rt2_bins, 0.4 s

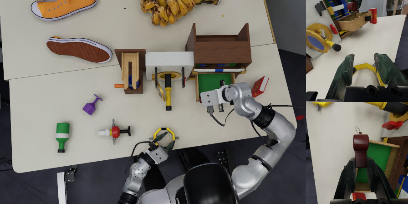R 298 -138 142, 14 30 -94, 99 -1 15, 16. L 192 39 76, 54 -82 -19, -84 -50 -23, 39. Camera 140 118 1106, 19 -4 -98, -21 -98 0

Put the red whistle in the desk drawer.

0 142 121 130 122 126 105 252 128 128 128 128 128 128 133
